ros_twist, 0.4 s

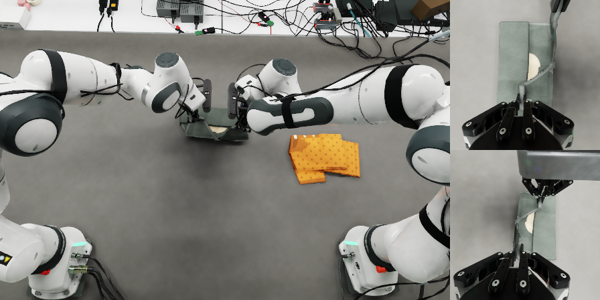R 435 -78 110, 0 28 -96, 100 0 0, 11. L 502 90 47, 0 -18 -98, -100 1 0, 12. Camera -49 4 1023, 39 -3 -92, -1 -100 3

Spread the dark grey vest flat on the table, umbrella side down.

right_twist: {linear: {x: 0.000, y: 0.000, z: 0.000}, angular: {x: 0.00, y: 0.00, z: 0.00}}
right_gripper: {position: 0.000}
left_twist: {linear: {x: 0.000, y: 0.001, z: 0.000}, angular: {x: 0.00, y: 0.00, z: 0.00}}
left_gripper: {position: 0.000}
